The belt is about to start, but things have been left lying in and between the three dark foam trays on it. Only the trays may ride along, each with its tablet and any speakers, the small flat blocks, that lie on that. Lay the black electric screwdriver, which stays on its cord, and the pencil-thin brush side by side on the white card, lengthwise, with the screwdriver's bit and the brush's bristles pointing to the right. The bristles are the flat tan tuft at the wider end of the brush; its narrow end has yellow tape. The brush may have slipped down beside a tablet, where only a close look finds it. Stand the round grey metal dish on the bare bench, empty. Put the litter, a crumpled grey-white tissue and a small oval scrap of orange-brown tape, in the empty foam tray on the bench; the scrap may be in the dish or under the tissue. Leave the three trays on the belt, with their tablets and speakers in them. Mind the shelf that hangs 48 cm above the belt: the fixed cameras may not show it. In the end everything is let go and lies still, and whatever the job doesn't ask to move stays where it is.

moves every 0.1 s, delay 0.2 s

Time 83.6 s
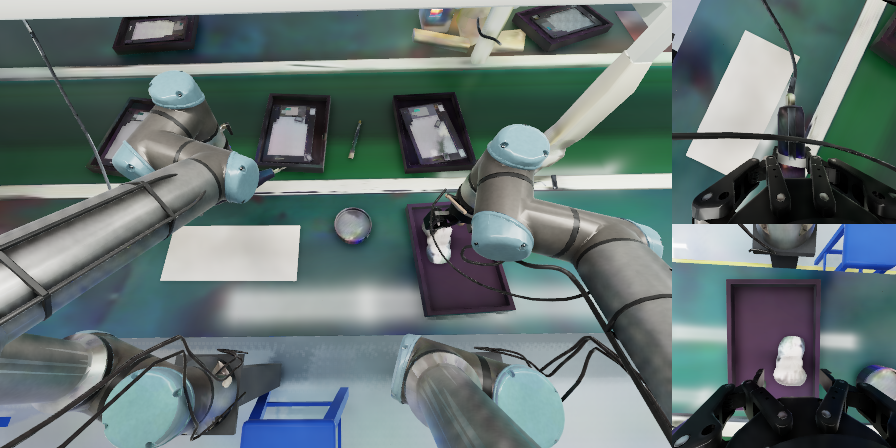C565 R563669318500600500400500493087 L427669346500600500460500592041

L480532401500531500490
L481531418500526500490
L485525439500520500490
L490517461500513500490
L494510478500507500490
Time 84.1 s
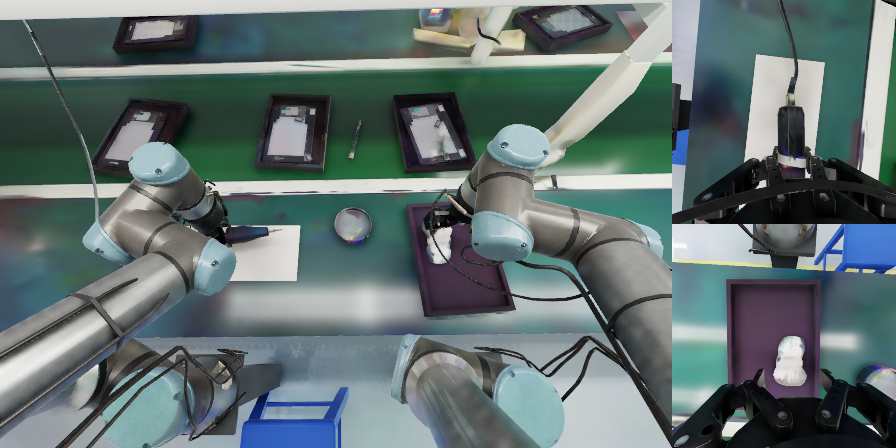C565 R563669318500600500400500493087 L423677316500600500492500600041

L497506489500504501490
L498503495
L499502498
hold
hold
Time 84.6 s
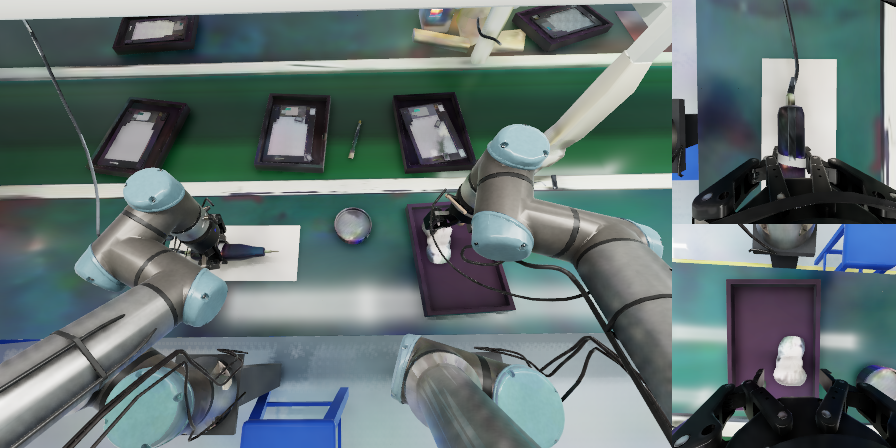C565 R563669318500600500400500493087 L421680308500600500500500600041

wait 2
L499505500
L498509500
L498513500
L498516500
L498518500
L499519500
